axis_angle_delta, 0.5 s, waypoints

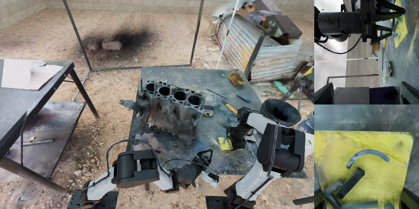R 304 -391 41, 3 0 -100, -100 -3 -3, 76. L 187 -216 117, 68 -73 1, 1 0 -100, 69. Camera -128 39 793, 69 0 -73, 4 -100 3

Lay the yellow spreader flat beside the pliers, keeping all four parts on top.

right position: -0.6 -0.5 -2.6; rotation: 0.09 0.99 0.05 2.2; gripper: 7.0
left position: 0.0 0.2 -0.2; rotation: 0.87 -0.28 0.41 0.6; gripper: 7.0
